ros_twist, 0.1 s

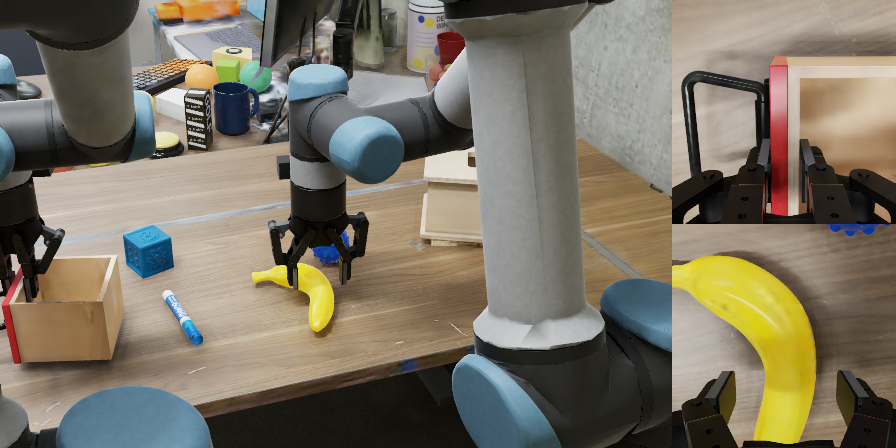R 456 -59 47, 0 0 -100, -15 -99 0, 60. L 492 334 94, 0 0 -100, -29 -96 0, 14. Camera -551 289 714, 82 -30 -48, -35 -94 0

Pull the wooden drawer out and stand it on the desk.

right_twist: {linear: {x: -0.001, y: -0.005, z: -0.012}, angular: {x: 0.00, y: 0.00, z: 0.00}}
right_gripper: {position: 0.060}
left_twist: {linear: {x: -0.001, y: 0.001, z: -0.009}, angular: {x: 0.00, y: 0.00, z: 0.00}}
left_gripper: {position: 0.000}
